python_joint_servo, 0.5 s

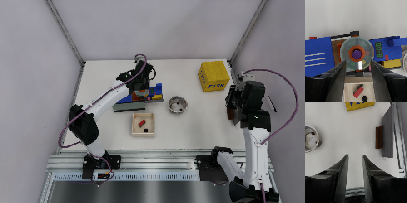R joints -8 48 64 -51 0 0, 238 -337 289, 82 -10 -56, -13 -99 0, 23. L joints -38 98 89 -42 -25 -27, 378 88 220, 72 -3 -69, -3 -100 0, 41. Camera -177 15 966, 51 2 -86, 0 -100 -2
right.servo_j([-0.137, 0.839, 1.123, -0.890, -0.008, 0.001])
right.gripper.move(0.023)
left.servo_j([-0.664, 1.706, 1.552, -0.726, -0.438, -0.465])
left.gripper.move(0.041)

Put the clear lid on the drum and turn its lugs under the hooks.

right.gripper.move(0.024)
left.servo_j([-0.689, 1.737, 1.539, -0.710, -0.576, -0.593])
left.gripper.move(0.038)
